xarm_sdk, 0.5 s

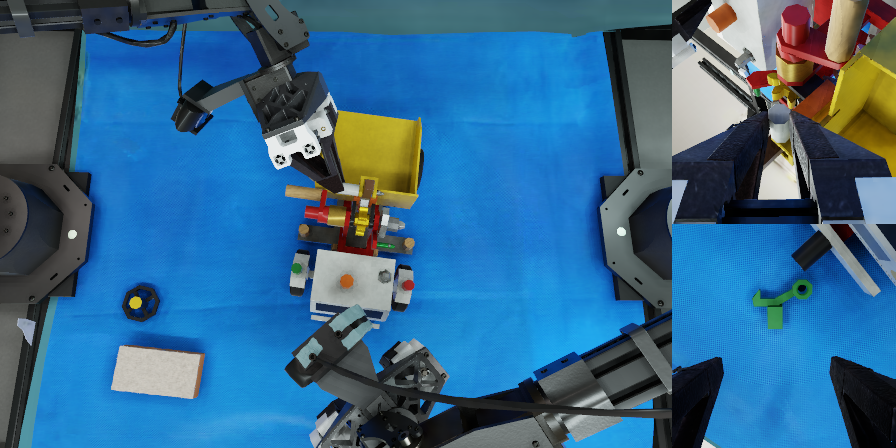R -198 -20 74, 19 16 -97, 66 -75 0, 60. L 28 20 170, -68 -39 -62, 70 -8 -71, 11. Camera -136 20 657, 23 -1 -97, 1 -100 1
right.set_servo_cartesian([-198.0, -19.8, 74.4, 179.8, -14.7, 41.3])
right.set_gripper_position(799)
left.set_servo_cartesian([27.7, 20.1, 169.6, -131.5, 19.3, 103.8])
left.set_gripper_position(146)

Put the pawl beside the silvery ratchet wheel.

right.set_servo_cartesian([-198.6, -18.4, 59.8, 179.1, -15.0, 41.3])
right.set_gripper_position(813)
left.set_servo_cartesian([27.8, 20.1, 169.8, -131.5, 19.3, 103.8])
left.set_gripper_position(0)
